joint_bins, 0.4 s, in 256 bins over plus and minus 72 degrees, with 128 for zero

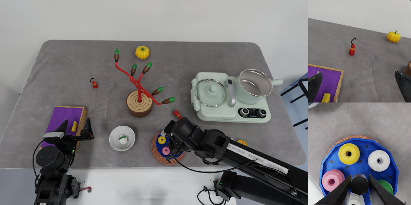R joints 51 65 44 -42 0 2, 172 -98 103, 26 31 -91, 76 -65 0, 22. L joints -1 2 0 -8 4 -13, 243 288 132, 98 -5 -19, -1 -97 22, 91. Camera 0 6 770, 46 -4 -89, -1 -100 4

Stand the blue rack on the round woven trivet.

128 129 124 133 128 128 0 128 128 128 128 128 128 254
